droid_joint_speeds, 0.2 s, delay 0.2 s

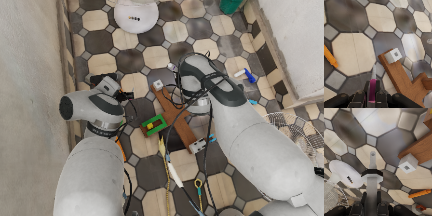R joints 34 19 -22 -118 100 168 39, 689 -100 214, 65 27 -71, -70 56 -44, 19. L joints 3 19 -4 -122 -63 147 60, 635 122 160, 33 -52 -79, -24 -86 46, 13. Camera 308 115 1003, 27 -14 -95, -21 -97 8

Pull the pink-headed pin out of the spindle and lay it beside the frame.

[0.03, 0.14, 0.14, 0.16, 0.20, 0.18, 0.75, 1.00, 0.17, 0.37, -0.19, 0.16, -0.37, 0.09, 1.48, 1.00]
